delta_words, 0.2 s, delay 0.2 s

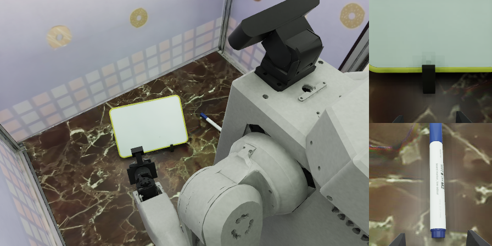R 215 963 690, -52 67 53, 72 1 69, 42. L -154 964 512, -25 56 79, 95 0 30, 35. Camera 1030, 2 80 59, 100 -2 0

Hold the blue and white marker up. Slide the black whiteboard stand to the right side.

R left 24 down 40 away 27 tipaway 0 open 1 L left 11 down 35 away 37 tipnear 3 cw 1 tipright 1 open 1
